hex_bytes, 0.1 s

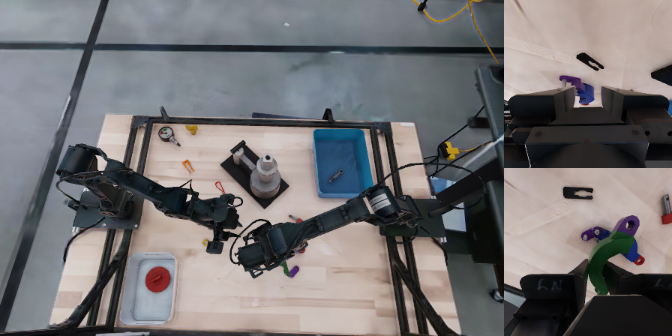R 76 964 147, 1 100 0, 87 -1 50, 19. L -40 969 231, 68 72 -14, 20 1 98, 28. Camera 1031, 1 91 42, 100 -1 0

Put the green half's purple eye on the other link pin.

7B278882B7F67F275EFFF800800800800800800A97
